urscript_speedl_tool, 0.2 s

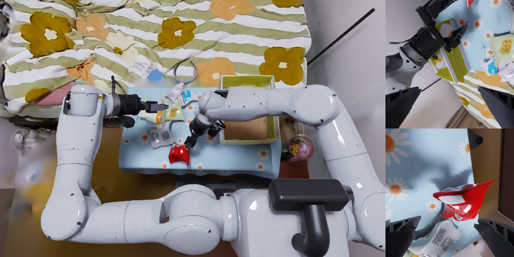R -19 946 190, -36 88 -30, -30 -42 -86, 78. L -121 765 278, 79 58 19, -61 70 38, 78. Camera 1061, 0 97 24, 100 0 0

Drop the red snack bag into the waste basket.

speedl(in_tool([-0.016, 0.068, 0.048, -0.23, 0.02, 0.20]), a=5) # right
rq_move(0) # right
speedl(in_tool([0.000, 0.000, 0.000, 0.00, 0.00, 0.00]), a=5) # left
rq_move(1) # left
